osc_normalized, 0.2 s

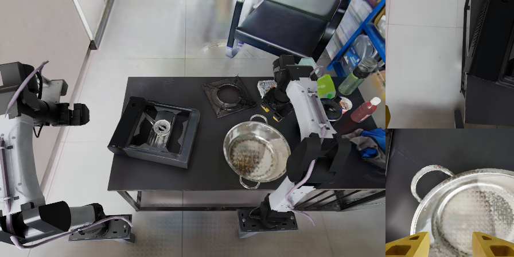R 341 -338 205, 18 -11 -98, -81 -58 -8, 31. L 275 348 314, 46 0 -89, 2 -100 1, 94. Camera -124 -13 889, 51 -3 -86, -5 -100 1

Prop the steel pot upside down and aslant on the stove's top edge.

[0.067, 0.002, -0.090, 0.052, 0.040, -0.220, 0.35, 0.000, 0.000, 0.000, 0.000, 0.000, 0.000, -1.00]
